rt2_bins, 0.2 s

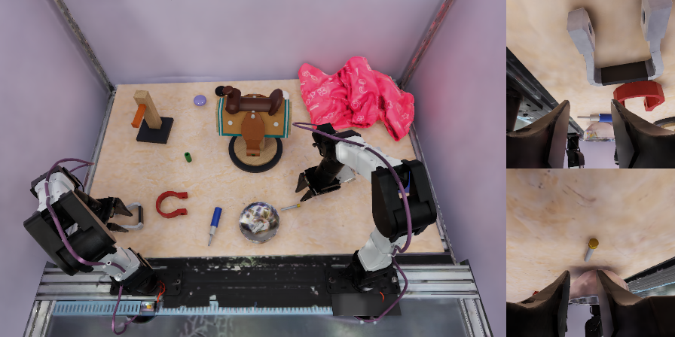R 247 -154 55, -10 24 -97, -92 -38 0, 30. L 159 380 64, -3 -23 -97, 100 -8 -1, 42. Camera -161 -26 951, 49 2 -87, 0 -100 -3

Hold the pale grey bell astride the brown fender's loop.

0 125 127 130 128 128 120 170 127 126 117 128 128 127 138
